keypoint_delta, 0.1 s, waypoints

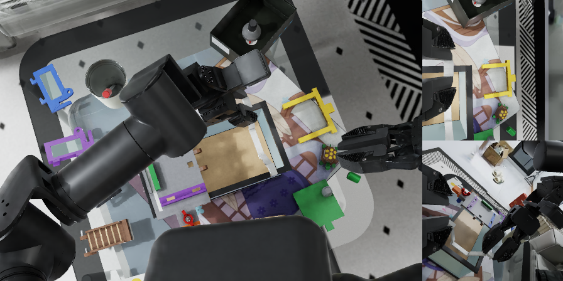R 228 877 172, -88 47 0, 29 55 78, 16. L 69 1011 296, 48 86 16, 33 0 -94, 23. Camera 1174, 0 98 21, 100 0 0

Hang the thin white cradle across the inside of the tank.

R500501501498497494500502500 L500516498494499521509499479
